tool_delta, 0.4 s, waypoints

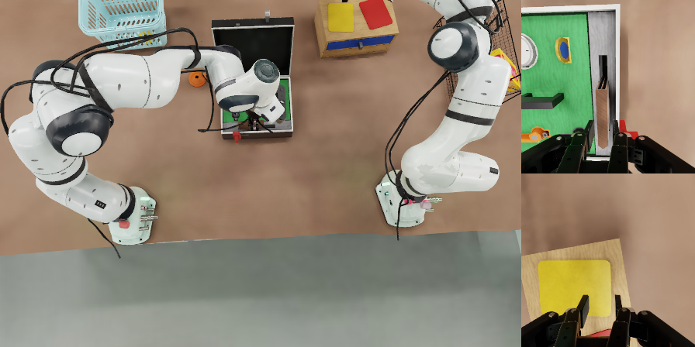R 317 1034 914, -4 100 -6, 4 6 100, 37. L -45 1075 416, -15 99 0, 3 0 -100, 28. Camera 1217, -1 98 20, 100 1 0

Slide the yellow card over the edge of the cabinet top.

R503507507498495499499 L499500500500499500501
